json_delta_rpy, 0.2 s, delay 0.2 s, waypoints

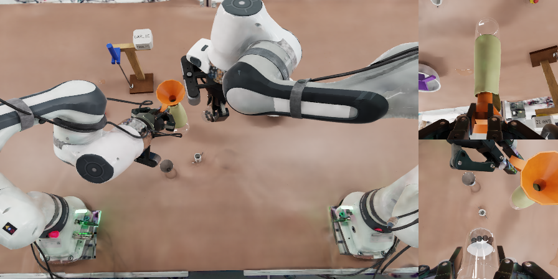R 259 -3 336, -11 13 -99, 98 20 -8, 46. L 282 149 290, 67 -25 -70, 34 94 -1, 16. Camera -82 9 1055, 33 0 -94, -1 -100 -1

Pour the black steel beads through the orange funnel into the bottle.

{"right": {"position": {"x": 15.5, "y": 40.2, "z": 17.7}, "rotation": {"roll": 5.9, "pitch": 1.3, "yaw": 3.9}, "grip": 0.08}, "left": {"position": {"x": 0.4, "y": 0.0, "z": 0.8}, "rotation": {"roll": 0.6, "pitch": 0.1, "yaw": 0.4}, "grip": 0.00}}
